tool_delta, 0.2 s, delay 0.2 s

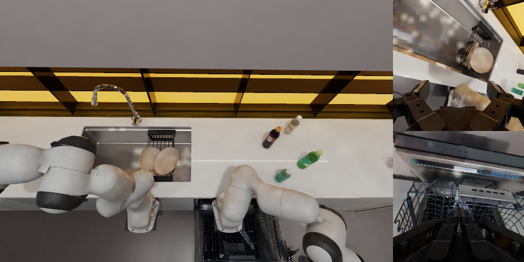R 419 1294 -199, -10 87 48, -98 -1 -18, 2. L -679 849 292, 56 78 27, 70 -62 35, 85. Camera 1195, 2 87 49, 100 -2 0

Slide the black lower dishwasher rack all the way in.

R533530592501487500499 L500500500500500500500
